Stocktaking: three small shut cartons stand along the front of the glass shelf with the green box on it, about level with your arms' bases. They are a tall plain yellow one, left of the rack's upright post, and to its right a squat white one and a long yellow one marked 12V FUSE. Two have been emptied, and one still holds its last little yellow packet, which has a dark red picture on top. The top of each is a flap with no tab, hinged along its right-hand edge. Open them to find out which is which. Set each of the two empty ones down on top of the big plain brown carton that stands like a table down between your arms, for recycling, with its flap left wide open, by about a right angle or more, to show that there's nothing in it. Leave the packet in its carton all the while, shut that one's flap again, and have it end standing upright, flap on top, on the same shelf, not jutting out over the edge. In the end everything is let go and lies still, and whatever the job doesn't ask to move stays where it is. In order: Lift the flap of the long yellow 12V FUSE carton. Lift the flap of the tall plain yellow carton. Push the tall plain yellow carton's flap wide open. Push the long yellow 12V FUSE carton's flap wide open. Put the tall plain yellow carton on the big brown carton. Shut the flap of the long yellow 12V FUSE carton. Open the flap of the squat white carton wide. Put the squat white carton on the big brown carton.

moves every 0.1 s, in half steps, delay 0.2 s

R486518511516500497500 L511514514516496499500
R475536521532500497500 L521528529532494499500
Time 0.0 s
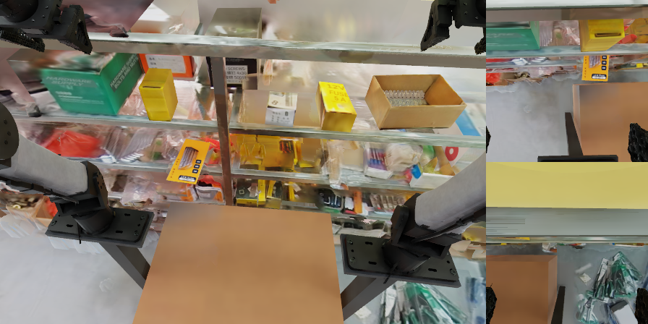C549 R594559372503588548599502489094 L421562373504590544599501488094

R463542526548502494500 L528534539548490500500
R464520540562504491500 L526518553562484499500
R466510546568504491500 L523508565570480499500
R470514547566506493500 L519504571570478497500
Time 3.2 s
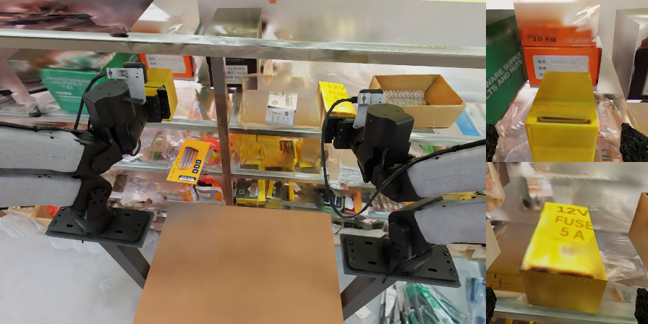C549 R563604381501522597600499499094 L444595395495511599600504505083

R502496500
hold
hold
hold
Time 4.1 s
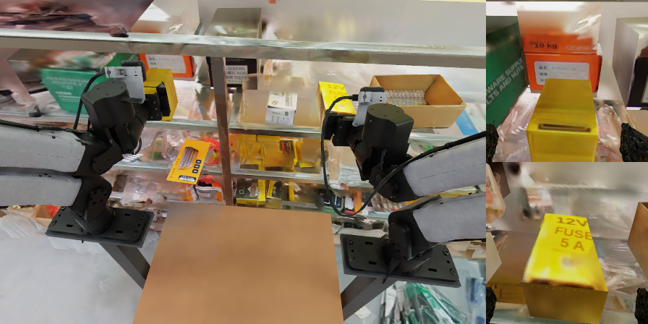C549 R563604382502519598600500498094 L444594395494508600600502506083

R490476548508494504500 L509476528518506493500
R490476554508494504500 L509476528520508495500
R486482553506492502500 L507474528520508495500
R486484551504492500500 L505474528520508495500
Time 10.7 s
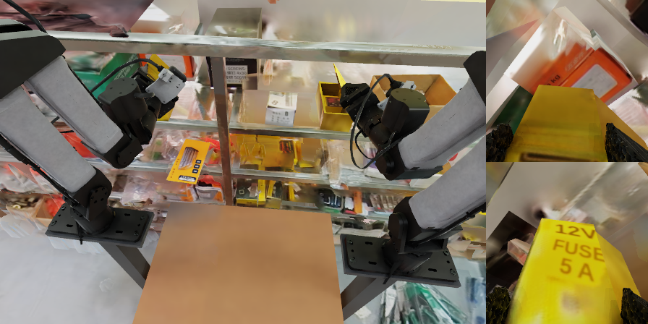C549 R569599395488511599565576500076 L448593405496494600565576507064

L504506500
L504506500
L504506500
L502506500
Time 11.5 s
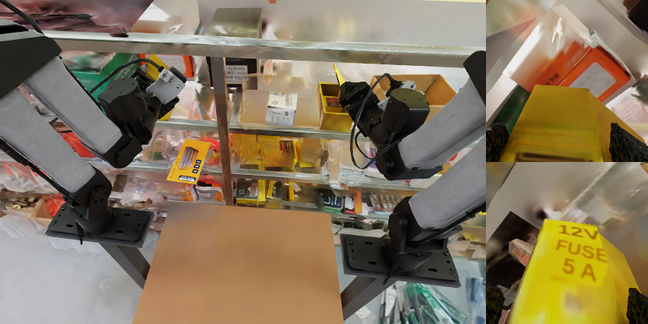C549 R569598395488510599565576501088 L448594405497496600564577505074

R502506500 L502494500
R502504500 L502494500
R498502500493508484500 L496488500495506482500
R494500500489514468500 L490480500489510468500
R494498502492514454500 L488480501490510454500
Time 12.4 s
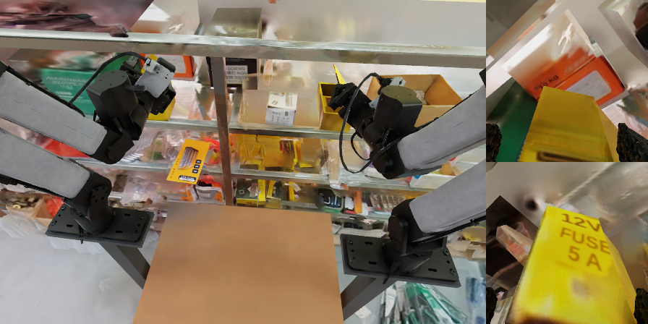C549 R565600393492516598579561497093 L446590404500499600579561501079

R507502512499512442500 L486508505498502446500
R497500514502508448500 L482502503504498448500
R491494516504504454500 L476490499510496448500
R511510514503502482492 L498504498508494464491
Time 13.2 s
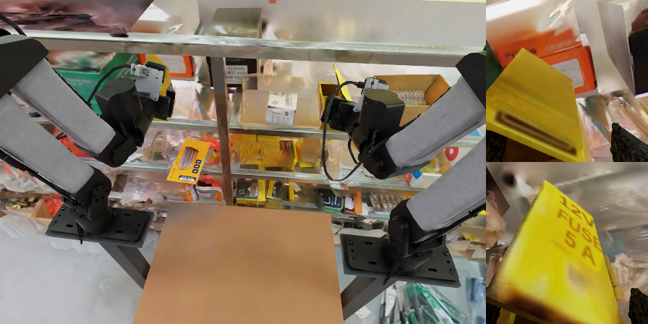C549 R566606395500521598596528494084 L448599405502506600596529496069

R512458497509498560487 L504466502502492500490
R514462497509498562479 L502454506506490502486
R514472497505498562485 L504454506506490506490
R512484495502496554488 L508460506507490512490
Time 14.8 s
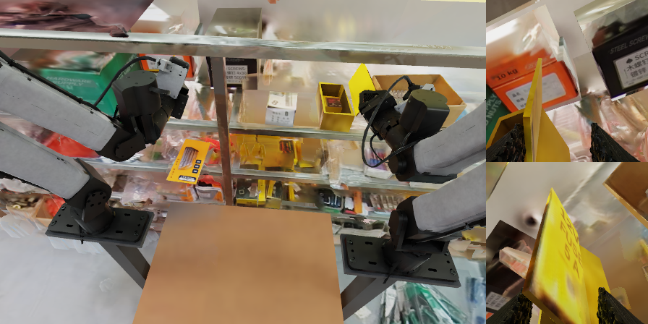C549 R577597390492513599565576496047 L460592399505508600592538492047

R483586469458498446509 L447596474438482491510
R485594479457502444513 L443594485439484489515
R489574484463504442509 L449578488445486480511
R493552488471504439513 L460560490451490474516
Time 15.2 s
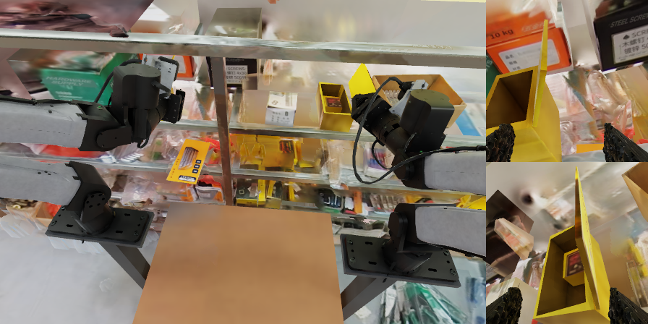C549 R571599384489523597581558496062 L455598393500531595596526491064

R496538494477506439509 L467550489455492470511
R498526500481506441513 L470540493459494470515
R502522502482508445509 L476532495465494472510
R508512504488510454505 L484522497473498477506
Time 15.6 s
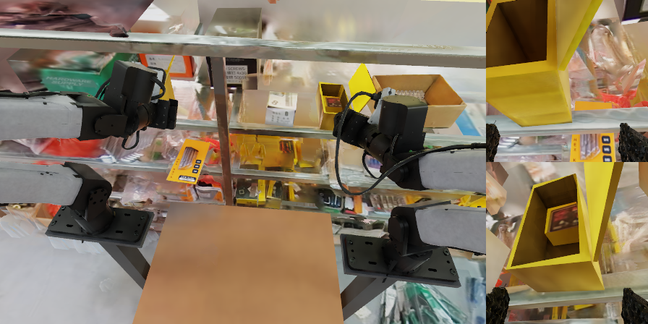C549 R565609381492539592594533494079 L447609392498554584599514493084

R508506504490508464509 L494514506479498487500
R508504504493508472509 L499506514484498493500
R504500506495506478504 L497498522488496497500
R500498508497506480500 L493494522492496498500
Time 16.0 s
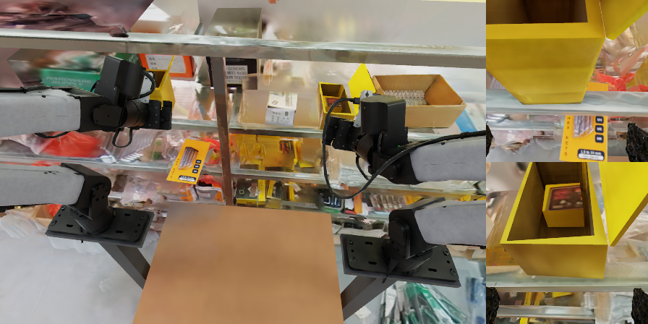C549 R563613380500546589599514493092 L444614391501566575600504495092

R498496508497504482500 L491494520494494498500
R498494508497504484500 L491492522496494498500
R498492508497504484500 L489494523494494500500
R500494508497506488500 L489490521
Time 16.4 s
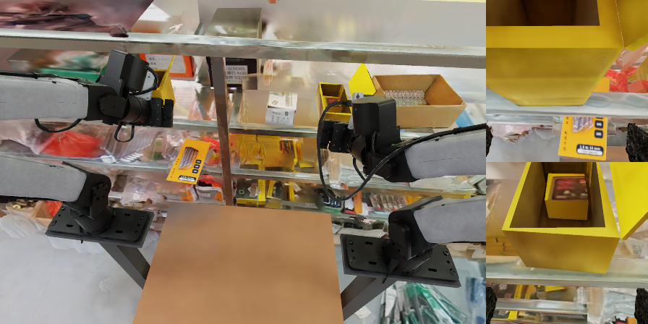C549 R562615380502549587600506495094 L444617393501571570600503496092

R504494506500506490500 L493486516
R508492506500506492500 L494486510
R506492506500506492500 L494486508
R506492506500506494500 L492488508
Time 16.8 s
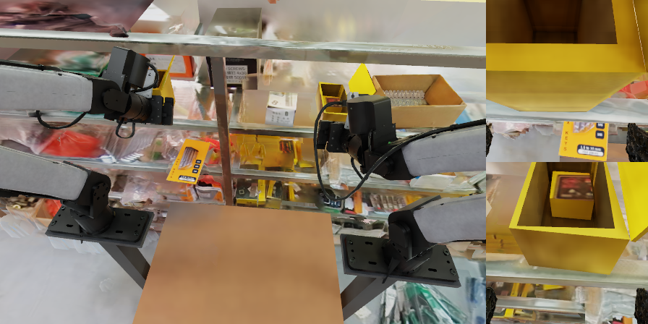C549 R561615380503549587600503495094 L444617395500573568600503497092

R506490508502506494500 L492488508
R504492508502506496500 L494488508
R504496504 L496494504
hold
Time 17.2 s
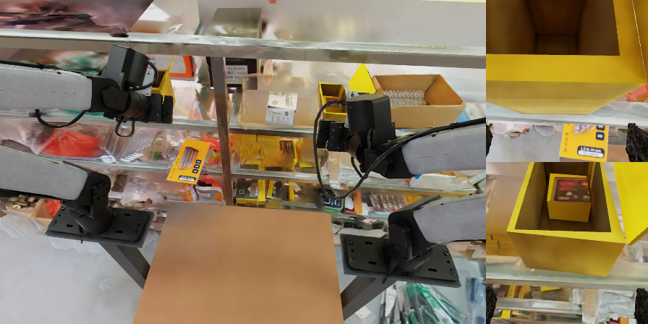C549 R561615380505549587600501494094 L443616395500573569600503498092

hold
hold
hold
hold
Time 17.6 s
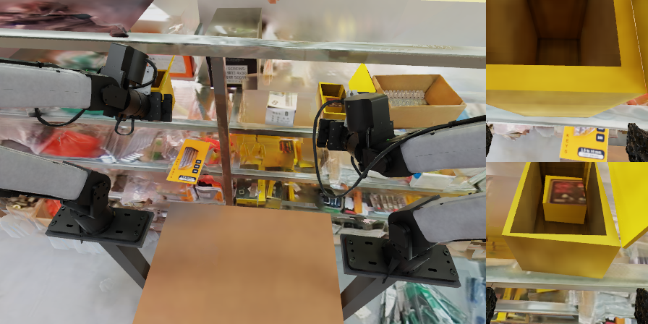C549 R562615381507549587600499492094 L443616396499573569600502498092

R506486502508498506460 L498498504508500500500
R514474505514494509460 L498494506518500499500
R526464505521494513460 L498498502522500499500
R532464503525494515460 L498500498526500499500
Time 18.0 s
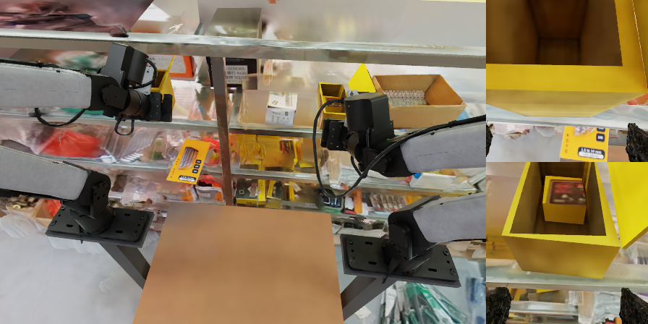C549 R562614381507549587600499492065 L443616396499573569600502498092

R528472497523492513460 L500498498528502499500
R524474495523490513475 L502494500528500499500
R522466497527488515493 L505492516524502499500
R522464497529488515500 L507490532518502499500
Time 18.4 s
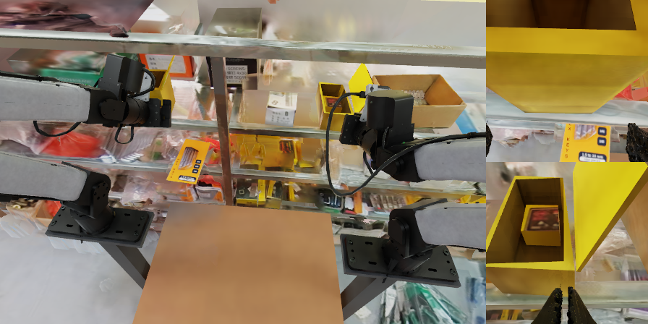C549 R570608382508540591599505489004 L442618395501568573600502498092

R520462499529488515500 L506490544514502499500
R518460499529486513500 L506492546510502500500
R522464497527490511500 L504480552514500497500
R522472495522492509500 L508470554516502495500
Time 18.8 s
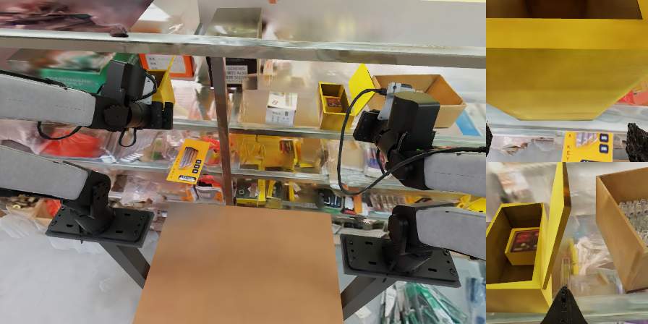C549 R577604382508531595598513488000 L442621397500567574600503497092

R516480493518492507500 L508470548516502495500
R502486494514490503500 L508476538514502497500
R490490494512490503500 L507480530512502497500
R484494493510488502500 L507480524510502498494
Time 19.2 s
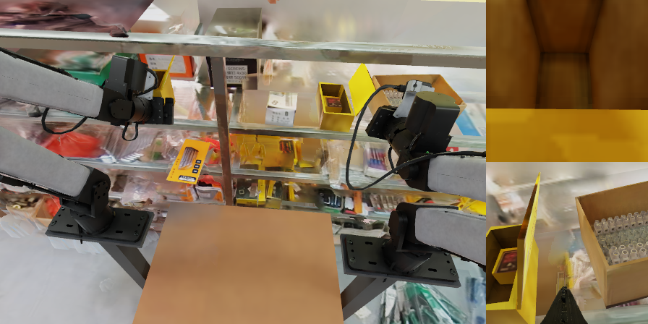C549 R584600382509524597597517486000 L441621402499566575600504499092

R486496493508490502500 L507480520510502496494
R488498493508490502500 L509478518510502496500
R488498493508492502500 L509482514510502496500
R492496494508494500500 L509484514510502496500
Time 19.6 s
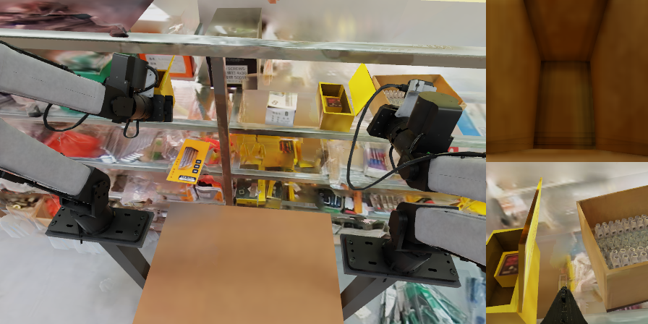C549 R583600382508523597598518488000 L441620404498566575600504499087

R496492498506496500500 L509484512510502496500
R498490500 L509486512508502498490
R500496500 L506490508506502498490
L504496504504502500495
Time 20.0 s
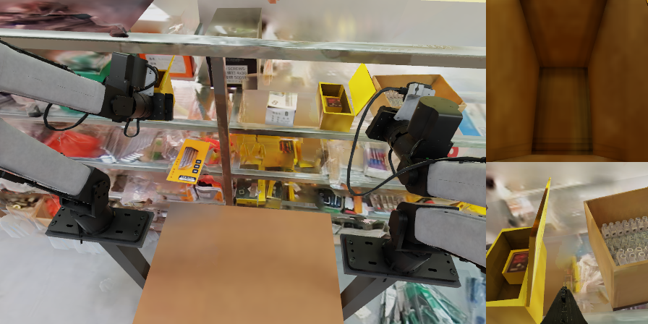C549 R582599381505520598598519491000 L442619405499564577600503499084

R502504500
R502506498
R502506498 L500504496
R502506498 L500506496498500500478
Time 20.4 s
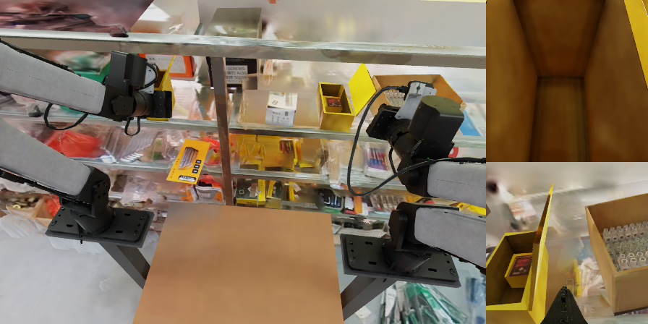C549 R582598382504519598598519492000 L442618406500562578600502498077

R502506498 L500506496498500500478
R500506498 L500506496498500500488
R500506500 L500506496498500500494
R500504500 L500506496498500500494
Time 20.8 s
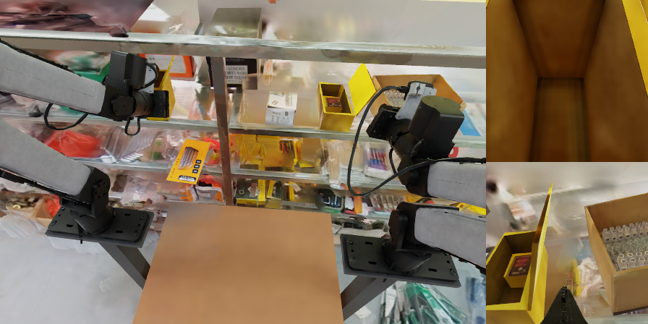C549 R582598381504519598598519492000 L442617406500562579600502498061

R500504500 L500506496498500500494
R500504500 L500506496498500500504
R500504500 L498506496
R500504500 L498502490496500500500
R500504500 L495498486494500502500
R500504500 L497498486494500502500
L495492482
L495488480
L495484480498500500500
L497482482
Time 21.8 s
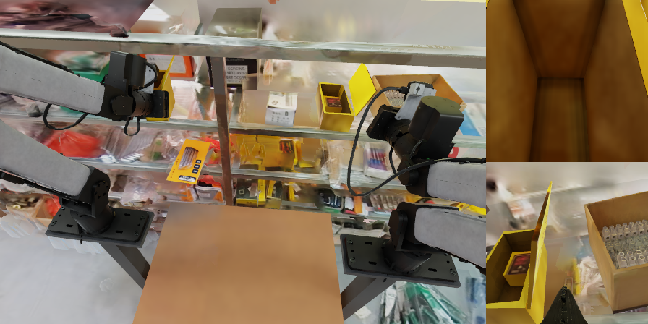C549 R582599381504519598598519492000 L442617405500563578600503498061

L499482488
L500482492
L500484496
L502484498
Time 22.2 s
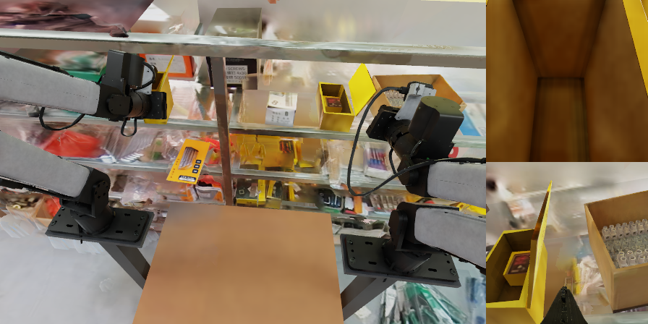C549 R582599381504519598598519492000 L442617403500564577600503498061

L502484498
L502484498
L502484500
L500484504506498498500
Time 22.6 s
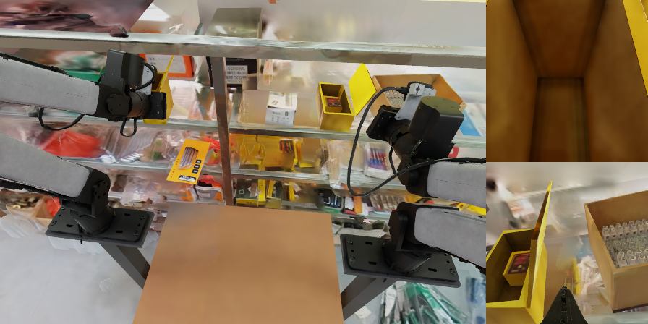C549 R582599381504520598598519492000 L442617403500565576600503497061

L500486506506498498500
L500488508506498498500
L500490508506498498500
L502490506
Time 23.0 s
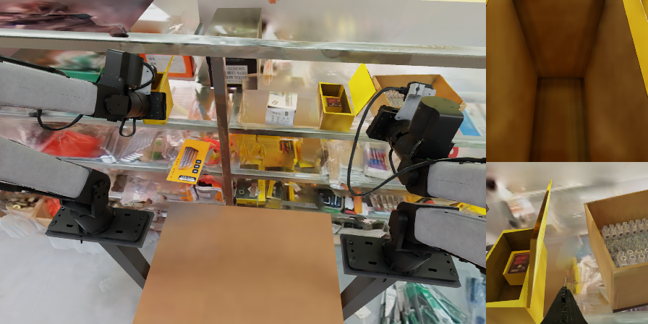C549 R582599381504520598598519492000 L442616402500565576600503497061

L502490506
L500490506
L498492506
L498492506
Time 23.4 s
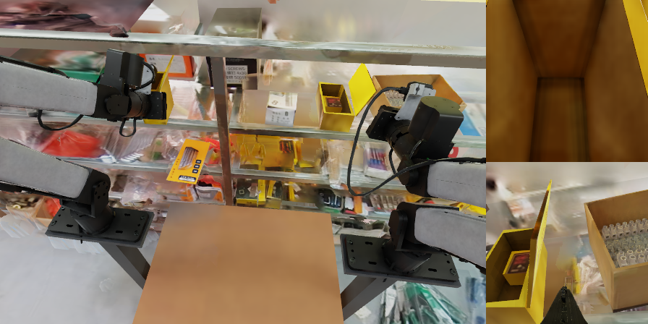C549 R582599381504520598598519492000 L442616402501564576600503497061

L498494506
L498496504
L496498502
hold
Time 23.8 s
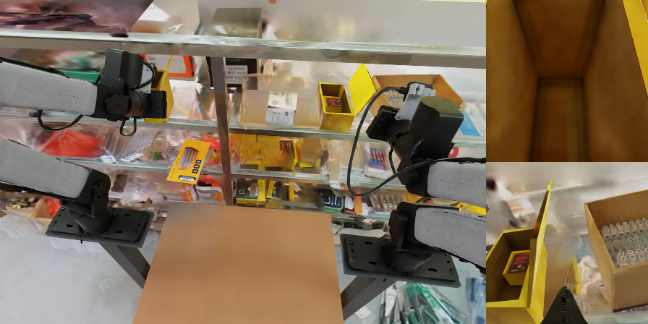C549 R582599381504520598598519492000 L442615403501563577600502497061

hold
hold
R500494510502500500500 L495506470496498502500
R501488518506500500500 L493508440494498504500
R503478528510500500500 L490514414492496504500
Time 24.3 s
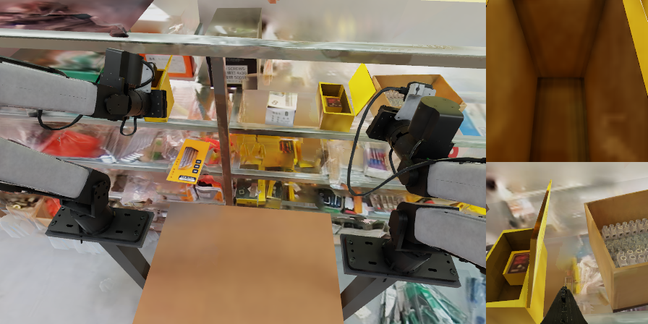C549 R582599381504520598598519492000 L442615403501562578600502497061

R503464528514500499500 L489524422486496507500
R504452534518500499500 L492536418482494509500
R504446538520500499500 L500542410480494511500
R504458538516500499500 L504538408482496511500
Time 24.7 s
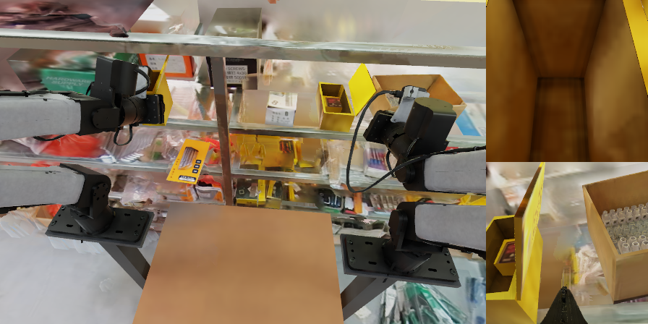C549 R582604383504525597598519491000 L443611394503558581600500497061

R506468536512502499500 L510534415486498509500
R508472536510504500500 L515532425490498510500
R508474534508504500500 L519532431490500510500
R501466526508504496500 L521530435492502510500
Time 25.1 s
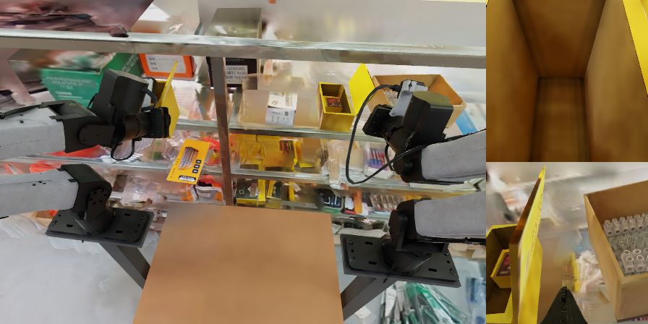C549 R583603387504525597598519491000 L451612382509559580600498491061

R497460518510506494500 L521524441494500510500
R491460512506508492500 L527518443498502510500
R494468506504508492500 L510514462498498510500
R492464504506508492500 L513516469500498510500
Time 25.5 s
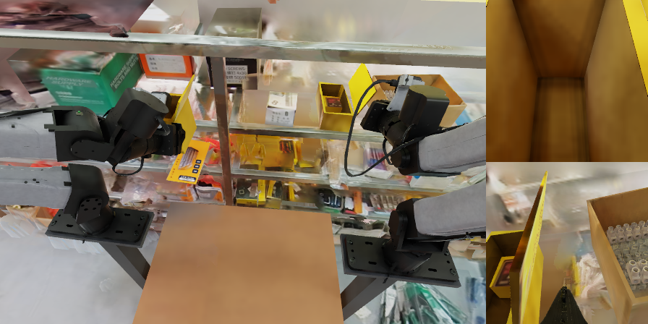C549 R582602390504525597598518491000 L462614371520559578598494479061

R490464506506510490500 L521514471502500510500
R482462507508508490500 L540520462504508510500
R490460508508508492500 L535514472504506508500
R490462508510508492500 L537516484508502500500
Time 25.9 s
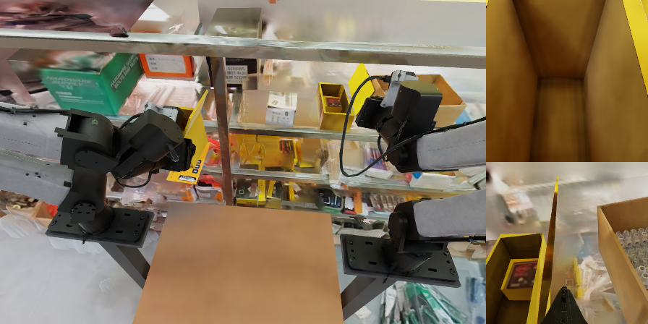C549 R578600391506525597599515491000 L468618363525562575596494472061

R484460509510508492500 L544522488510502498500
R474458509512506491500 L551538484510506498500
R484462509510508494500 L532534491508502502500
R486466509510508494500 L524542491508502504500
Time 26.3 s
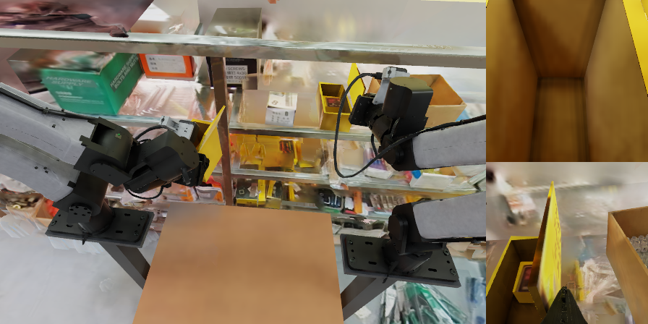C549 R574598391506524597599511491000 L477623357531562572594493466061

R484472511510508494500 L530544489510504502500
R474478511510506492500 L533564482508508508500
R473480513512506493500 L533570480508508508500
R473476513514506495500 L539564482510508506500
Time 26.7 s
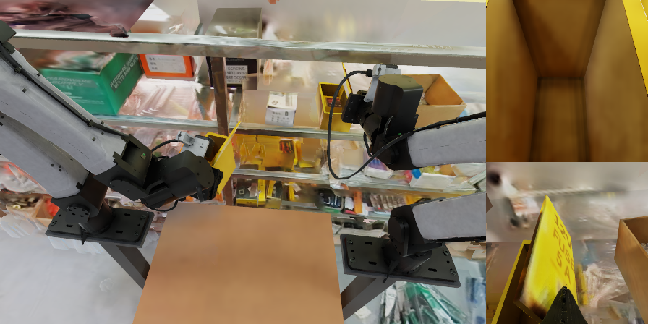C549 R569597392507522597599508491000 L484631354535562570592493461061

R475470513518508495500 L543560482510510504500
R475480515518506497500 L547558482510510502500
R473492515516506497500 L557554481510510500500
R475502513516506499500 L559554479510512500500
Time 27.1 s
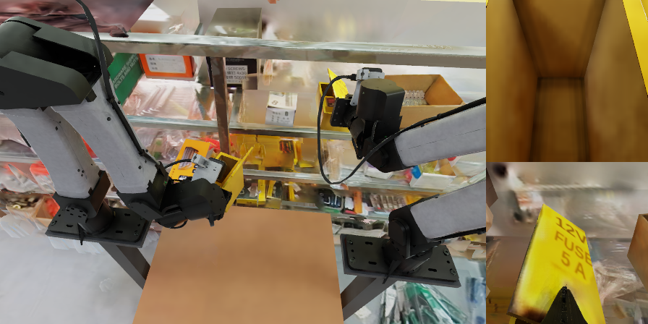C549 R563599392507522597600503492000 L489644349538563568589496455061

R480500509514506499500 L553560480510512504500
R490498506512504499500 L545568480510514508500
R496496504510504500500 L537572480510514510500
R500504500506504498500 L525582485511510512500
